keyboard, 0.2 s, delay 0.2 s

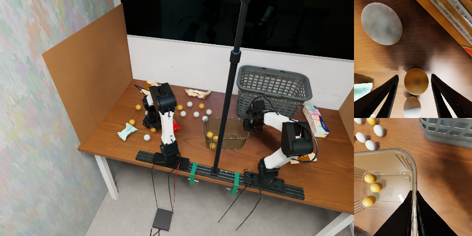R 413 900 898, -13 85 52, 99 13 3, 7. L -150 997 985, -6 99 12, 93 10 -35, 60. Camera 1022, 0 68 74, 100 0 0

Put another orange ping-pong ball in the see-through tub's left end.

R> x7 L> x18
